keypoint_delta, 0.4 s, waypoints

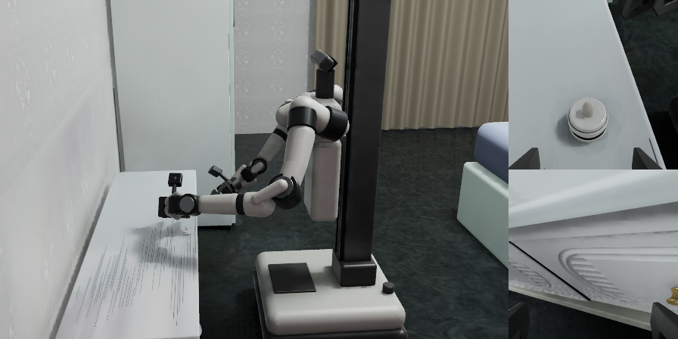R -158 861 1999, -65 29 -70, -47 58 67, 64. L -250 777 1748, 5 45 89, 100 0 -5, 48. Base. Camera 826, 0 34 94, 100 0 0

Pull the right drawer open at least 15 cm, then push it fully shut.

R509553507469484515490506520 L500499500504501501495500501 B500500500
